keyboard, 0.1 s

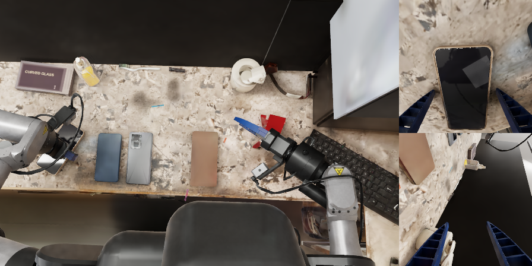R 117 1020 228, -79 24 56, -30 -95 -1, 63. L -424 1151 179, 0 100 0, 85 0 -52, 101. Camera 1164, 0 98 19, 100 0 0

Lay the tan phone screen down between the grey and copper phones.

L> x40
